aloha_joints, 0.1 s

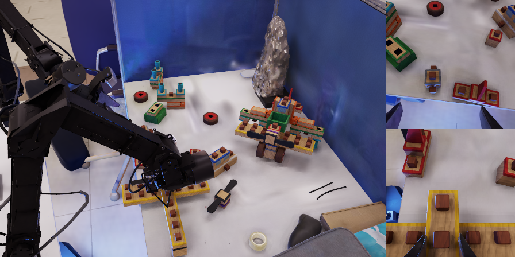R joints -4 106 64 -38 -44 -79, 352 -198 60, 14 69 -71, 98 -18 1, 31. L joints -55 89 54 -14 -40 -39, 295 35 130, 77 -12 -63, -9 -99 7, 76. Camera 161 -819 740, 31 71 -63, 92 -40 0
[-0.967, 1.561, 0.951, -0.239, -0.695, -0.676, 0.87, -0.067, 1.844, 1.116, -0.660, -0.768, -1.377, 0.36]

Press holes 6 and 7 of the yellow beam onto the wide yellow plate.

[-0.967, 1.561, 0.951, -0.239, -0.695, -0.676, 0.88, -0.066, 1.853, 1.111, -0.649, -0.767, -1.377, 0.00]
